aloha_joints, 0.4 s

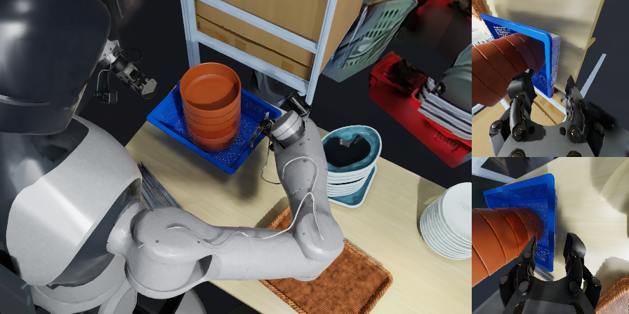R joints -23 -42 11 -82 22 24 37, 516 -178 130, 35 44 -83, -7 -87 -49, 55. L joints 31 -41 -19 -72 158 0 57, 454 213 126, 7 -62 -78, 6 79 -62, 56. Camera -134 -463 1277, 41 25 -88, 52 -85 0
[0.533, -0.712, -0.329, -1.259, 2.761, 0.005, 0.993, 0.47, -0.400, -0.730, 0.200, -1.425, 0.390, 0.427, 0.645, 0.46]

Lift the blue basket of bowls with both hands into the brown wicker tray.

[0.540, -0.739, -0.321, -1.239, 2.768, 0.006, 0.973, 0.46, -0.411, -0.767, 0.198, -1.379, 0.388, 0.413, 0.632, 0.45]
